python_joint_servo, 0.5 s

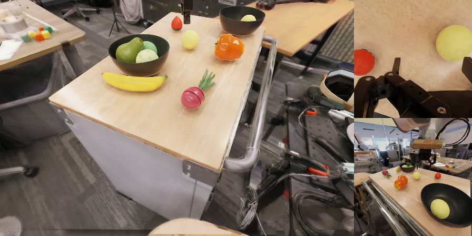R joints 3 22 -17 -102 7 121 -45, 621 -132 79, -3 1 -100, -46 89 2, 83. Camera 389 460 294, 27 -60 -75, -92 -40 -1
arm.servo_j([0.051, 0.377, -0.294, -1.776, 0.121, 2.107, -0.783])
arm.gripper.move(0.083)

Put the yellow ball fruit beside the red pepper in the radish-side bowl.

arm.servo_j([0.120, 0.276, -0.310, -1.937, 0.098, 2.198, -0.516])
